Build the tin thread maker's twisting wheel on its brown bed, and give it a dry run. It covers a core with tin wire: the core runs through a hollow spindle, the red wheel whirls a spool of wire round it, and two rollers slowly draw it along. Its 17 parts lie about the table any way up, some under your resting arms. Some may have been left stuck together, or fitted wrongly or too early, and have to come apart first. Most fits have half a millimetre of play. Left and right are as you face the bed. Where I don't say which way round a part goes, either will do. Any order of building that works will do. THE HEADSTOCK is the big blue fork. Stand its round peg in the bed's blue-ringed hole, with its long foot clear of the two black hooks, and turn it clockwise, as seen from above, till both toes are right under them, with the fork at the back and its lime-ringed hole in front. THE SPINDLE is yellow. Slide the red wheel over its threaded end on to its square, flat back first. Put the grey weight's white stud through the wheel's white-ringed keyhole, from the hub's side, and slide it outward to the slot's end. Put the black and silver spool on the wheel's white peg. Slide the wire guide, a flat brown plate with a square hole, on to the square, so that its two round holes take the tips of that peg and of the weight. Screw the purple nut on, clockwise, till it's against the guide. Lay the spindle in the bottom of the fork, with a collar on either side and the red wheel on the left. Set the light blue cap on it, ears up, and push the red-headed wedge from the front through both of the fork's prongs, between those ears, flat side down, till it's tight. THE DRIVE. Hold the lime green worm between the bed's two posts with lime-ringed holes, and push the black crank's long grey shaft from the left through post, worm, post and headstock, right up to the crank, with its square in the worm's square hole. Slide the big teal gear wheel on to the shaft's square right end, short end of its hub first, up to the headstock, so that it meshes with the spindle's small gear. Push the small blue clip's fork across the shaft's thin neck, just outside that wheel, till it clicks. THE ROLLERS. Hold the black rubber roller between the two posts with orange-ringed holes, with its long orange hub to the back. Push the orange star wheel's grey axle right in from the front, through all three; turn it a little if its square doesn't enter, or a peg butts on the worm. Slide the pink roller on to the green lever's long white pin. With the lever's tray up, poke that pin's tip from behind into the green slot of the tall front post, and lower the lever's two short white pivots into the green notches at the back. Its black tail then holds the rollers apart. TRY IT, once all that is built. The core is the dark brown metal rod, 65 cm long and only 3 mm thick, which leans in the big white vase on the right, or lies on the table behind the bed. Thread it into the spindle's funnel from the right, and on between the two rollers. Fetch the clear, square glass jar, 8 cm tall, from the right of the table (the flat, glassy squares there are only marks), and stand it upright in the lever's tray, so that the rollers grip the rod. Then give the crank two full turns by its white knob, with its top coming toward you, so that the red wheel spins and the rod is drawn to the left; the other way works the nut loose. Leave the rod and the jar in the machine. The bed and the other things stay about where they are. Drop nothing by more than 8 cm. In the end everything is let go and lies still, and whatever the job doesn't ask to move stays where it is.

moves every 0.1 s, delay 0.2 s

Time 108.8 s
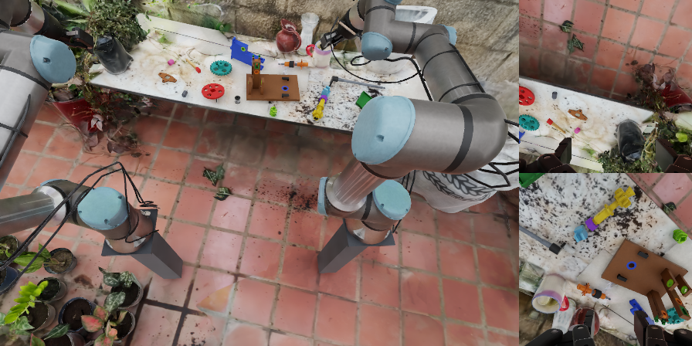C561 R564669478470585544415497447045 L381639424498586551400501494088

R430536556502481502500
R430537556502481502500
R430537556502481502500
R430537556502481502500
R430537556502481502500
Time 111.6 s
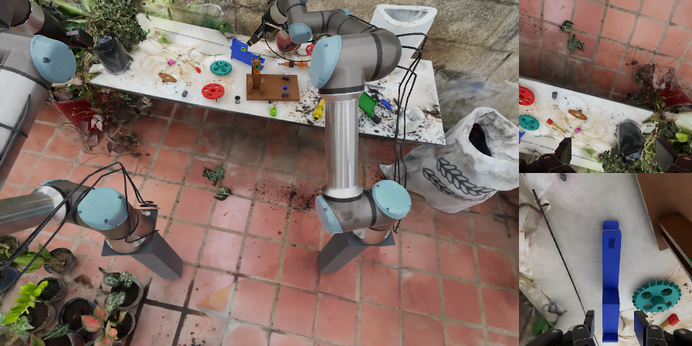C561 R498706530444579522460497409045 L381639424498586551400501494088

R484524508
R487518506
R492512504
R495507503
R498503502500500499460
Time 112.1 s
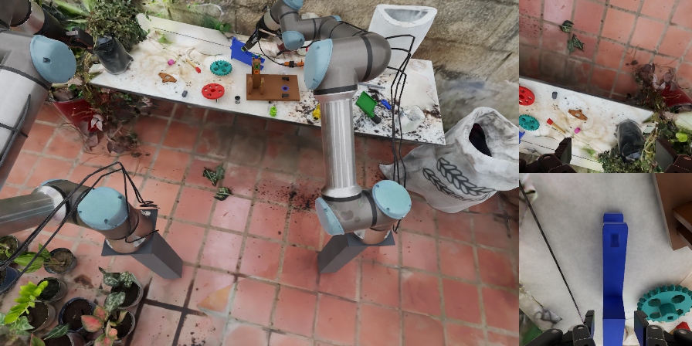C561 R493714532444579522460497409045 L381639424498586551400501494088

R499501502500500499460
R499500501500500499460
R500501501
R500500500500500500468
R500500500500500500475
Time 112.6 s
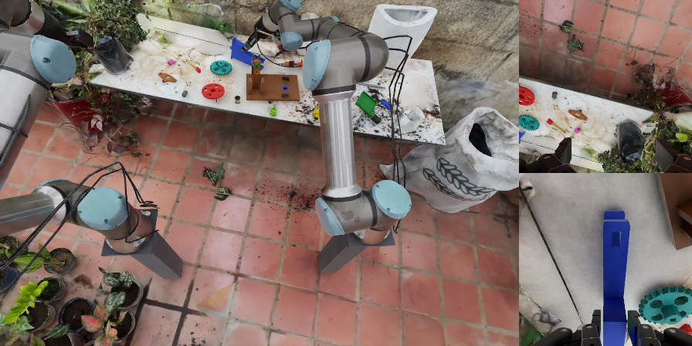C561 R492714533444580522459497409025 L381639424498586551400501494088

R500500500500500500475
R500500500500500500475
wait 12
R500488500
R500475500
R518465495502499500490
R536455490503498500490
R550457485514488497490
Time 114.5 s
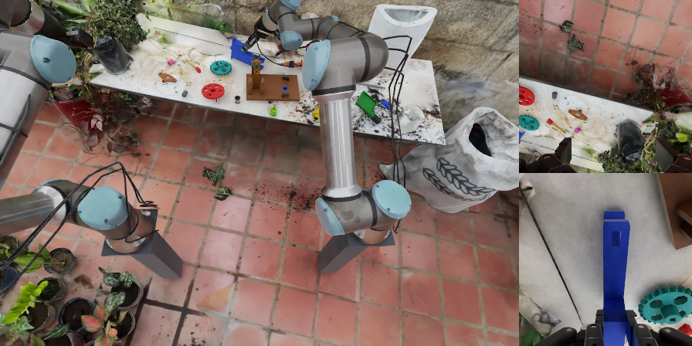C561 R492713533444580522460497409025 L381639424498586551400501494088

R558463480523478495490
R558469477533470492490
R557473474539465490490
R555477472542463487490
R554480469544462485490
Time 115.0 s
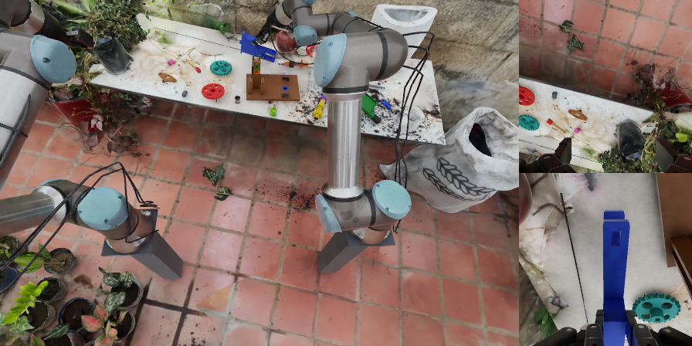C561 R508702527443578527478517404025 L381639424498586551400501494088

R552483467544462483490
R551485465545463482490
R549488464545463481490
R548490463545464480490
R545492462545465478490
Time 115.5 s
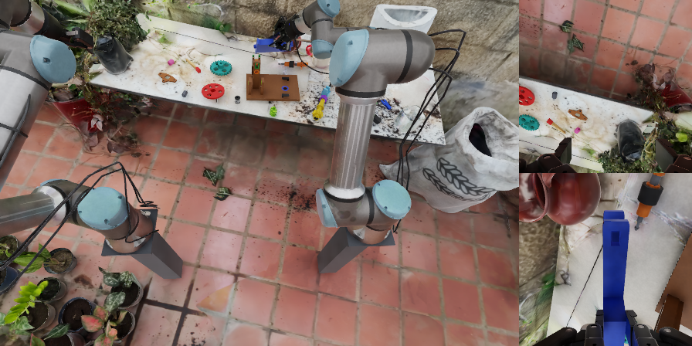C561 R523698518442572538520559422025 L381639424498586551400501494088

R543493462545466477490
R540495461545467475490
R537497461544467474490
R533499462544468472490
R530501462544469471490
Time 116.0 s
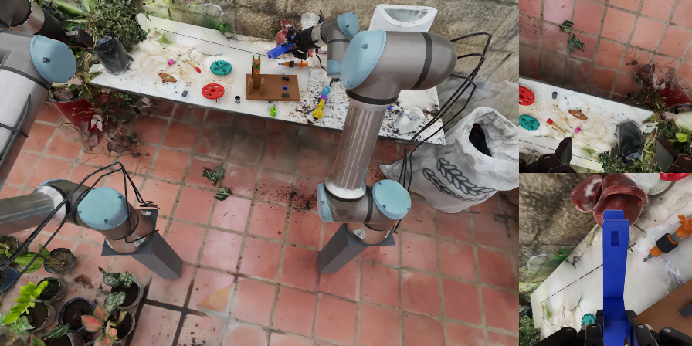C561 R536696507442565549557576469025 L381639424498586551400501494088

R526503463544470470490
R522505464544471469490
R518507466544472468490
R514509467543473467490
R508511469543474465490
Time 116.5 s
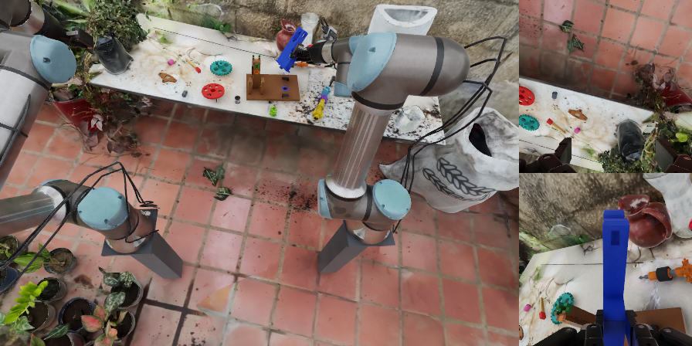C561 R544698496443557559580556523025 L381639424498586551400501494088

R503513471543474464490
R494523472533480472490
R487532474524486480490
R487534480514492488490
R489534486508496493490
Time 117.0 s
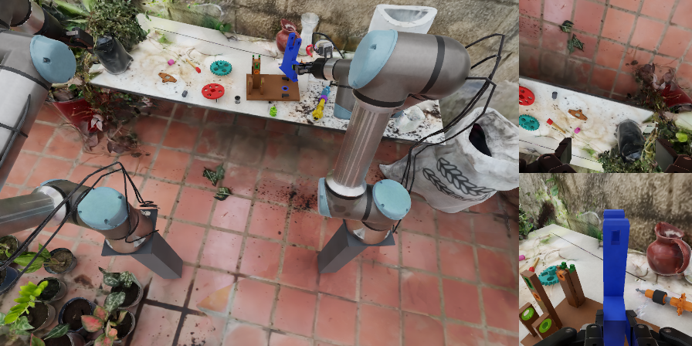C561 R546703487445550567581511558025 L381639424498586551400501494088

R493525492504498497490
R496516496
R498509498
R499504499
hold
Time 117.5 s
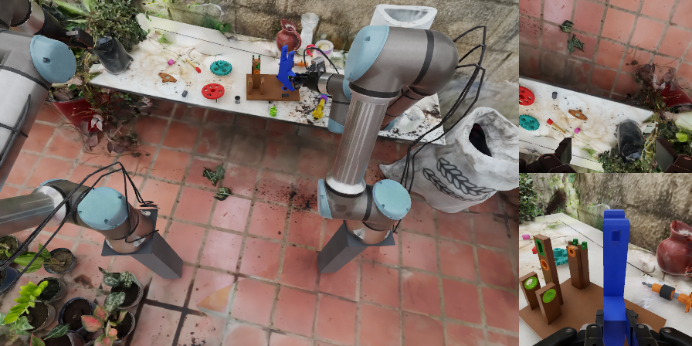C561 R543711484445548568579503562025 L381639424498586551400501494088

hold
hold
hold
hold
R501503499
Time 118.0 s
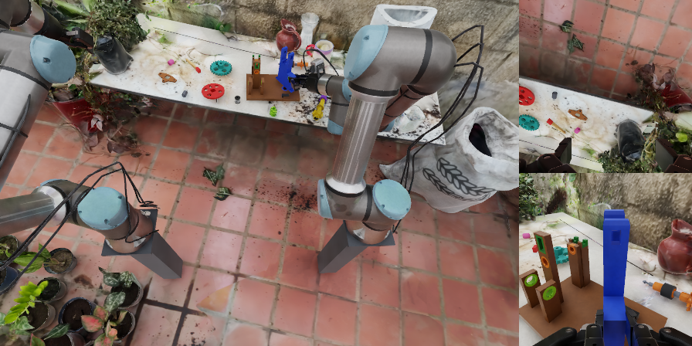C561 R543712483445548568579503562025 L381639424498586551400501494088

R502507499
R502508499
R502509499
R502507500
R501506500
R501505501
R501505501
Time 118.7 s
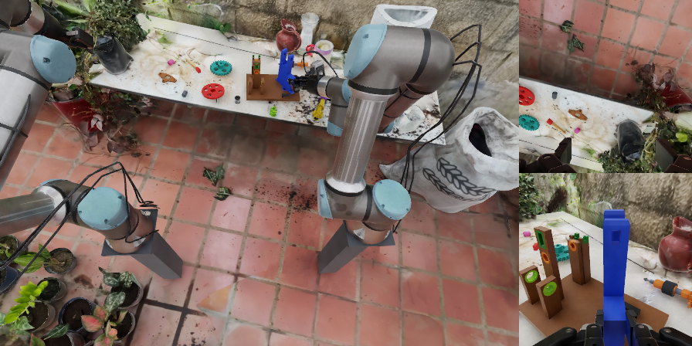C561 R543714483445548568578503562025 L381639424498586551400501494088

R501505501
R501505501
R501505501
R501506500
R500500500
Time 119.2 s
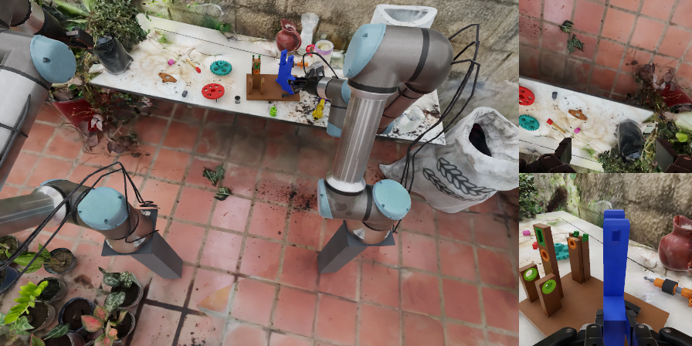C561 R543715483445548568578502562025 L381639424498586551400501494088

R500500500500500500490
R500499500
R501498499
hold
R502497499499500500490
R503496500498500500490
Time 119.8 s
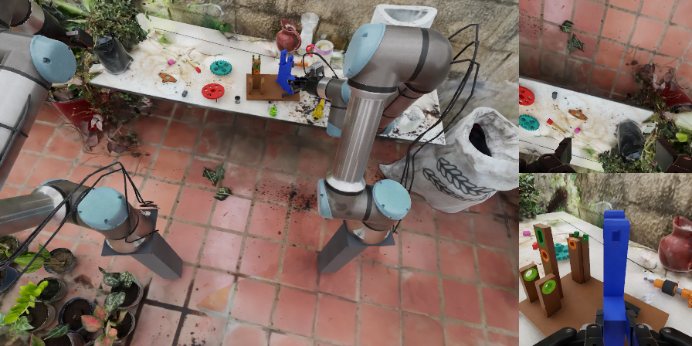C561 R543715483445548568578502562025 L381639424498586551400501494088

R503498500
R503499501
R503501501
R502501501
R502502501
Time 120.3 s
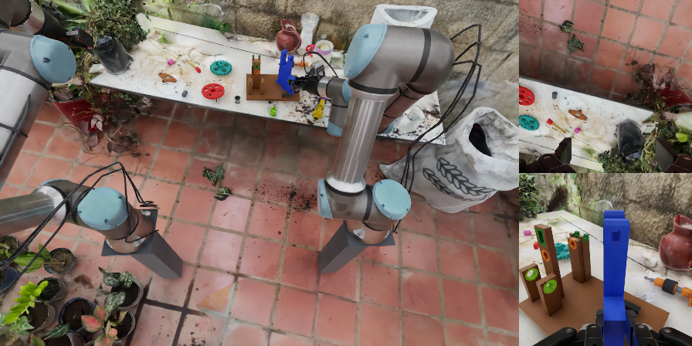C561 R543714483444549567578503562025 L381639424498586551400501494088

R502503501
R501504501
R501504501
R501505501
R501505501
R501505501
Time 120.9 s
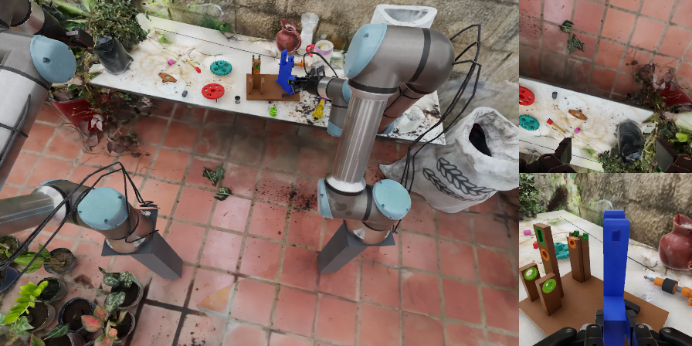C561 R543715483444549567578503562025 L381639424498586551400501494088

R501504501
R501503500
R501502500
hold
hold
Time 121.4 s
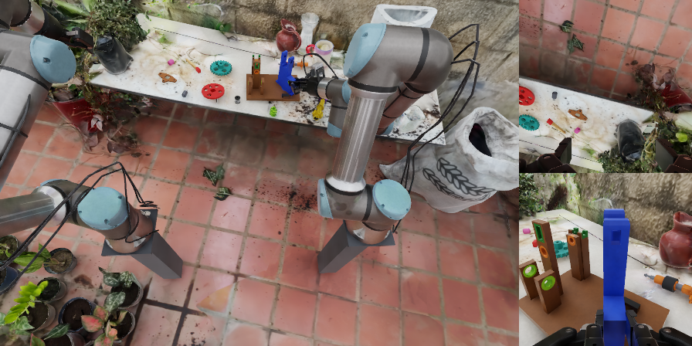C561 R543716483444549567578503562025 L381639424498586551400501494088

hold
hold
R500501501
R500502501
R500502501
R499502502
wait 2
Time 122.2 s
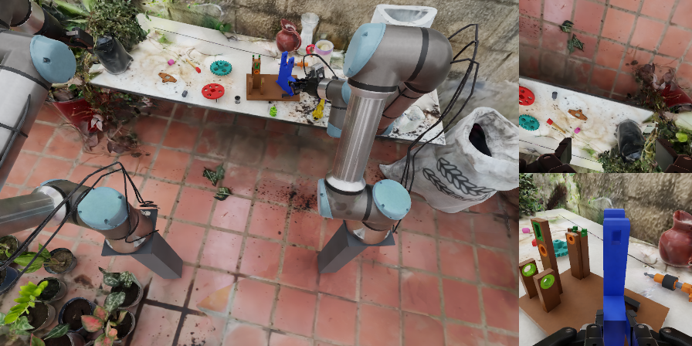C561 R543717483445549567578503562025 L381639424498586551400501494088

hold
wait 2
R499500499500505500490
R497500499500510500490
R496500498499515500490
R496500497499518499490
